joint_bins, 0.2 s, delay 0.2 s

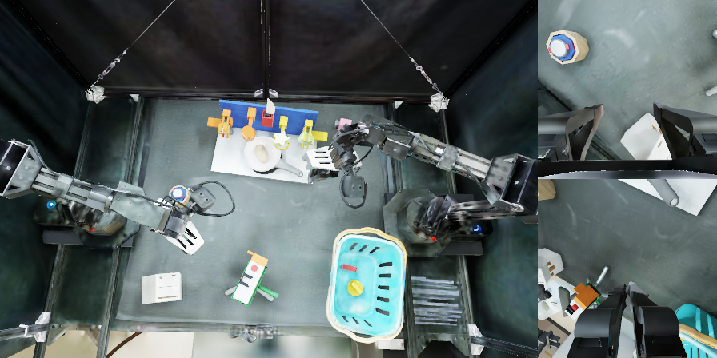R joints -29 -14 25 30 68 -143, 70 -129 213, -30 40 -87, 19 -86 -47, 0. L joints -15 -11 27 2 76 -64, -69 205 160, 4 4 -100, -67 -74 -6, 59. Camera -192 -20 1043, 30 0 -95, 3 -100 1

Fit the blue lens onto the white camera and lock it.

128 128 128 128 128 128 0 158 120 142 126 118 150 248
